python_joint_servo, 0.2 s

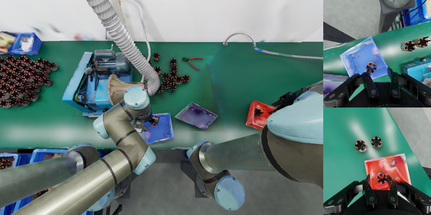R joints 30 -79 114 -126 -90 -114, 370 -620 105, 0 0 -100, -82 57 0, 58. L joints 39 -103 137 -124 -91 -35, 308 84 106, -1 0 -100, 26 97 0, 58. Camera 150 6 788, 32 0 -95, 0 -100 0
right.servo_j([0.521, -1.375, 1.981, -2.191, -1.567, -1.995])
right.gripper.move(0.058)
left.servo_j([0.685, -1.806, 2.399, -2.172, -1.582, -0.608])
left.gripper.move(0.058)

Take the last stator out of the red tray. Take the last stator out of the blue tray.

right.servo_j([0.532, -1.399, 1.991, -2.178, -1.566, -1.983])
left.servo_j([0.672, -1.796, 2.373, -2.157, -1.582, -0.622])
